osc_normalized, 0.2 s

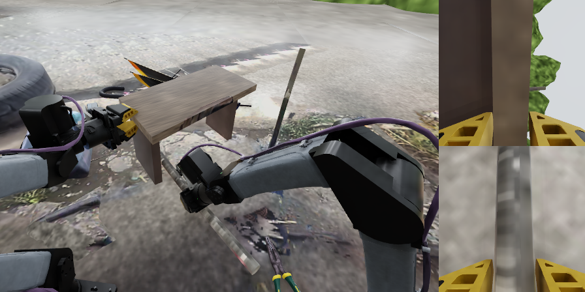R 275 92 26, 43 40 -81, 69 -72 1, 28. L 347 255 244, 85 -52 -7, 8 -1 100, 23. Camera -101 -1 556, 76 5 -65, 10 -99 4

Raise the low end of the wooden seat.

[0.004, 0.000, 0.001, 0.003, 0.004, -0.002, 1.00, 0.026, -0.025, 0.046, 0.027, 0.023, -0.005, 0.66]
